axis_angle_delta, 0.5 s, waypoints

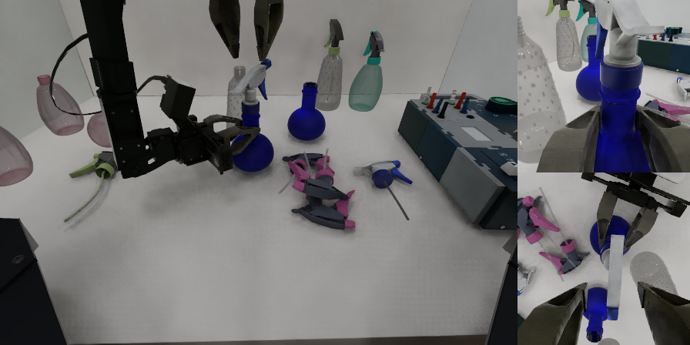R 323 11 219, 0 -1 -100, 57 82 -1, 46. L 323 13 80, 56 -83 -5, -83 -56 0, 28. Camera -116 -8 310, 80 1 -60, 1 -100 -1

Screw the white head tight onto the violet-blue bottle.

right position: 0.3 0.5 -3.4; rotation: 0.08 0.04 -1.00 3.9; gripper: 4.5
left rotation: -0.32 -0.07 0.95 0.1; gripper: 0.0
